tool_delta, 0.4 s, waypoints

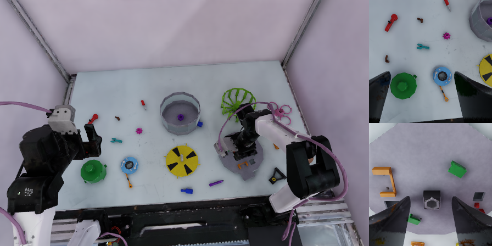R 223 883 365, -24 97 -10, -39 0 92, 52. L -317 624 300, 0 51 86, 100 0 0, 84. Camera 923, -1 87 49, 100 1 0

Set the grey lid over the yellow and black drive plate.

R501499496500500500457 L500500500500500500500
